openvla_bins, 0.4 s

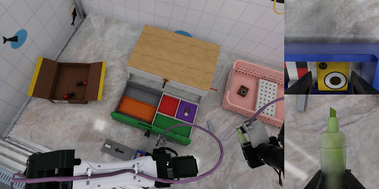R 358 177 619, 2 8 100, 94 -34 0, 24. L 50 265 668, 2 33 94, 93 34 -13, 42. Camera 753, 0 -38 -92

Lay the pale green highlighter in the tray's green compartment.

92 112 129 127 116 96 36 102 105 123 132 134 135 114
